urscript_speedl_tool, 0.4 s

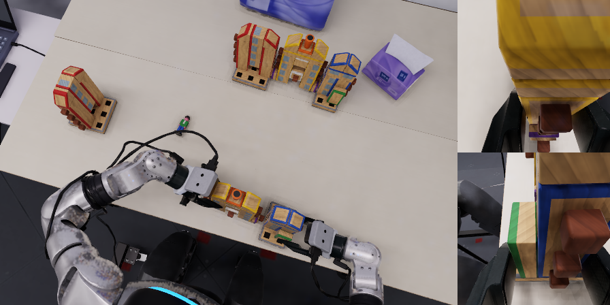R 131 811 61, -85 42 33, 37 2 93, 47. L -17 759 125, 76 58 -30, -36 -2 -93, 31. Camera 857, 0 96 29, 100 0 0

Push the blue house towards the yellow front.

speedl(in_tool([0.003, 0.001, 0.002, 0.02, 0.03, -0.01]), a=5) # right
rq_move(244) # right
speedl(in_tool([0.007, 0.000, 0.008, 0.00, 0.00, 0.00]), a=5) # left
rq_move(255) # left
